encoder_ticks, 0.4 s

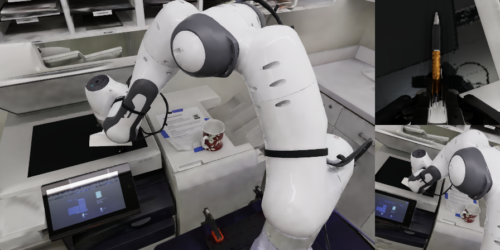R joints 22 31 4 -113 -32 152 75, 592 269 19, 24 -11 -96, -40 -92 0, 15. Camera -184 358 710, 70 -34 -63, -44 -90 0
2295,2401,2097,764,1680,3772,2906,15

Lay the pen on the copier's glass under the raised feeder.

2299,2405,2094,766,1677,3775,2912,0
